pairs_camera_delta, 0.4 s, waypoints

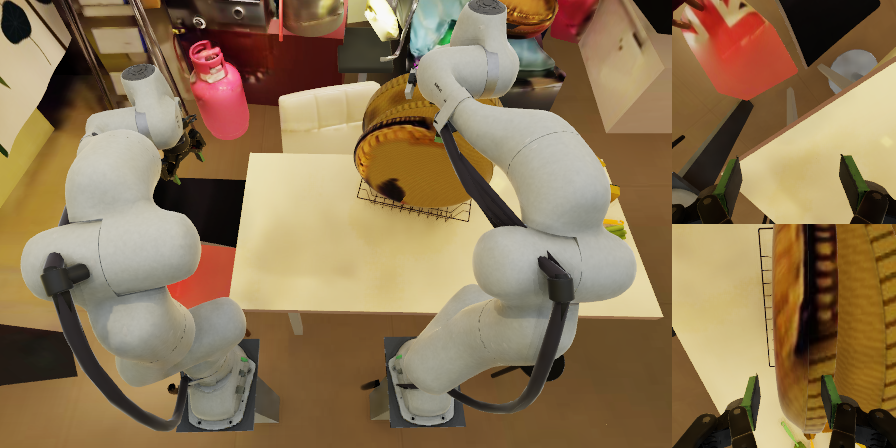R 270 -245 1036, -2 45 89, 24 -87 44, 58. L -414 -150 1128, -2 48 88, 57 -72 41, 87. Camera 1193, 2 -48 -88

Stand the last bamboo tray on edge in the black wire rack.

R: position x=+11 y=-9 z=-91 rotation rx=+0.3 ry=+1.0 rz=+0.1 grip=+29 | L: position x=+0 y=+0 z=-1 rotation rx=+0.2 ry=+0.1 rz=+0.0 grip=+1
